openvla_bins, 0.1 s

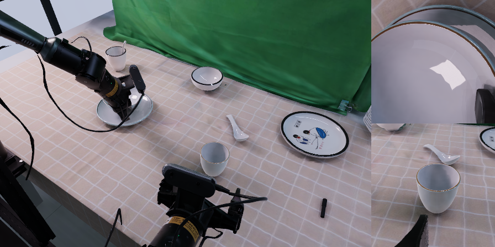R 46 122 540, 40 -32 86, 91 25 -33, 99. L -172 -45 844, 21 37 91, 37 83 -42, 5. Camera 604, 0 -73 -69

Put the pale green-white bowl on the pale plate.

128 128 128 128 128 128 255 128 130 130 128 128 128 0
